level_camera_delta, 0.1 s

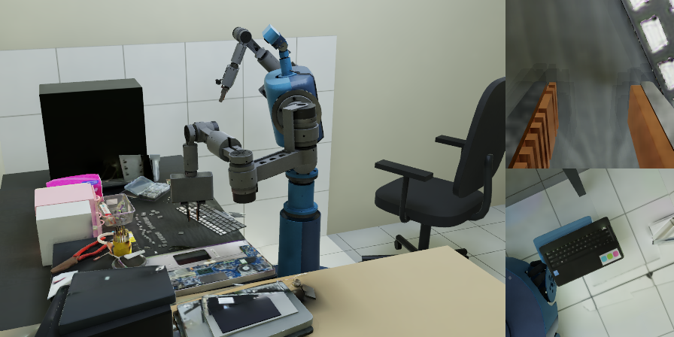R -139 560 2464, -36 93 -7, 5 9 99, 68. L -200 788 1686, 0 100 0, 98 0 19, 23. Base. Camera 819, 0 34 94, 100 0 0

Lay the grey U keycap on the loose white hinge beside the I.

R500500500500500500500 L495500490500508500499 B500500500
